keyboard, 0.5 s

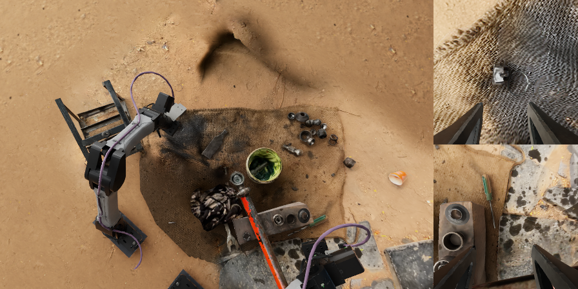R 319 834 -132, 38 92 11, 27 0 -96, 53. L -196 1038 364, 16 96 21, 78 1 -62, 44. Camera 1100, 0 97 26, 100 0 0

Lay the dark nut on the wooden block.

R> x1 L> x1
